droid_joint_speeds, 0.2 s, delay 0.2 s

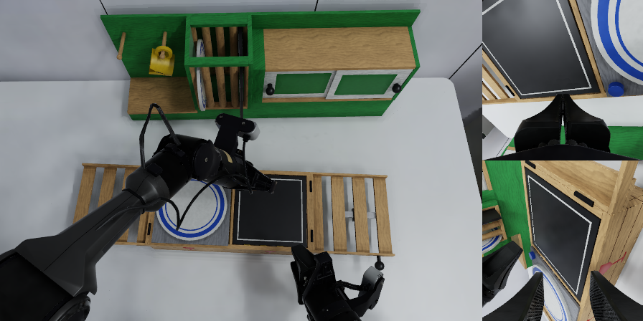R joints 81 87 -12 72 -51 78, 198 -106 118, 78 30 -54, -57 0 -82, 33. L joints -37 119 -87 -24 43 6, 354 -27 111, 11 -43 -89, 47 82 -34, 0. Camera 137 -3 799, 35 -1 -94, -5 -100 0

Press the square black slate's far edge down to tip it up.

[-0.03, -0.03, 0.02, -0.04, 0.04, -0.02, 0.66, -0.04, 0.12, 0.02, -0.02, -0.13, 0.00, 1.00]
